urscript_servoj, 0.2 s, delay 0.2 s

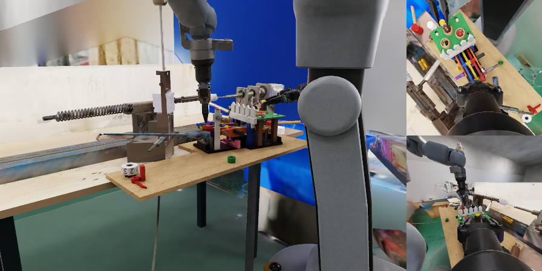R joints -92 19 -25 122 13 32 39, 225 -134 151, 81 51 -27, 53 -85 0, 25. L joints -22 -53 77 -109 8 9 65, 361 55 111, 0 -11 -99, -42 90 -10, 0. Camera -71 926 307, 44 -86 -25, -89 -45 0
servoj([-1.6051, 0.3266, -0.4360, 2.1278, 0.2295, 0.5510, 0.6866]) # right
rq_move(193) # right
servoj([-0.3902, -0.9295, 1.3454, -1.8950, 0.1478, 0.1632, 1.1368]) # left
rq_move(255) # left

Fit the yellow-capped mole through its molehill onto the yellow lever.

servoj([-1.6104, 0.3629, -0.4178, 2.0857, 0.2338, 0.5549, 0.6582]) # right
rq_move(255) # right
